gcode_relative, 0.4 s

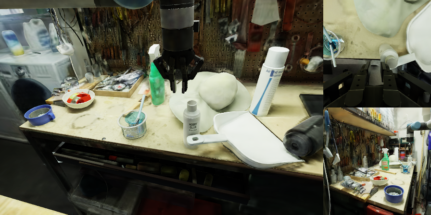R 418 -509 217, 0 0 -100, 3 -100 0, 19. Camera -20 -600 443, 79 27 -55, 27 -96 -7

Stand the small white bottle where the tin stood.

G91 G1 X-2.8 Y-30.5 Z-26.5 A0.0 B0.0 C0.0 S76.1
